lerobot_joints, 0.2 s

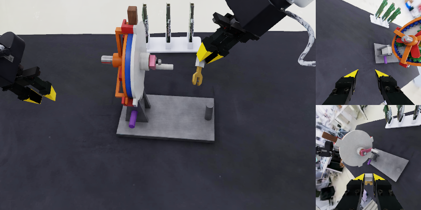R joints 21 -34 8 98 -12 38 15, 623 -91 266, 2 64 -77, 34 -73 -60, 18. L joints 23 -18 -14 106 30 44 1, 622 272 171, 18 -43 -89, -19 -90 40, 38. Camera 128 17 686, 66 0 -75, -4 -100 -3
{"right_j1.pos": 20.9, "right_j2.pos": -34.3, "right_j3.pos": 8.2, "right_j4.pos": 98.2, "right_j5.pos": -12.0, "right_j6.pos": 38.2, "right_j7.pos": 14.9, "right_grip.pos": 21, "left_j1.pos": 22.8, "left_j2.pos": -17.6, "left_j3.pos": -14.2, "left_j4.pos": 106.2, "left_j5.pos": 29.6, "left_j6.pos": 43.8, "left_j7.pos": 0.5, "left_grip.pos": 46}

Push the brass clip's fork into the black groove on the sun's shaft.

{"right_j1.pos": 20.2, "right_j2.pos": -36.6, "right_j3.pos": 10.3, "right_j4.pos": 94.8, "right_j5.pos": -12.2, "right_j6.pos": 38.3, "right_j7.pos": 7.3, "right_grip.pos": 0, "left_j1.pos": 22.8, "left_j2.pos": -17.6, "left_j3.pos": -14.2, "left_j4.pos": 106.2, "left_j5.pos": 29.6, "left_j6.pos": 43.8, "left_j7.pos": 0.5, "left_grip.pos": 46}
